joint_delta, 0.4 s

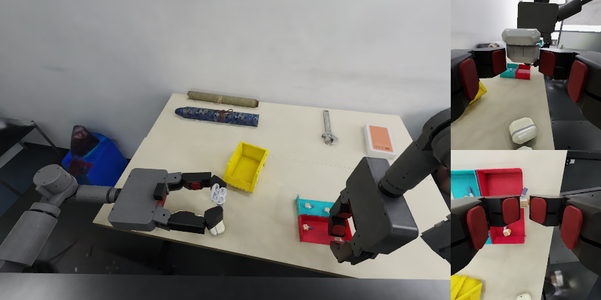R joints 151 -76 41 118 75 -131 6, 369 -311 789, 0 0 -100, -99 15 0, 3. L joints -100 -86 94 -83 -94 90 84, 431 19 900, -6 -100 0, -100 6 0, 35. Torso joints 496. Base. Camera 138 0 1438, 67 2 -74, 2 -100 -1

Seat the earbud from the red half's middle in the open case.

R500500500500500500500497 L500500500500500500500490 B509500500
